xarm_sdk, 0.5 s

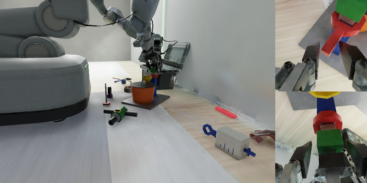R 428 76 180, 37 34 -86, -67 74 0, 51. L 466 114 145, -16 -68 -71, -97 23 0, 27. Camera 107 -903 331, 21 94 -27, 98 -22 0
right.set_servo_cartesian([428.3, 75.7, 179.6, 179.8, 30.2, -137.9])
right.set_gripper_position(429)
left.set_servo_cartesian([466.2, 113.7, 144.5, 179.9, -44.7, -103.4])
left.set_gripper_position(228)

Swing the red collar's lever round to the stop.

right.set_servo_cartesian([428.9, 76.9, 177.6, 180.0, 30.0, -137.7])
right.set_gripper_position(0)
left.set_servo_cartesian([466.9, 114.2, 144.8, 179.9, -44.7, -103.4])
left.set_gripper_position(219)
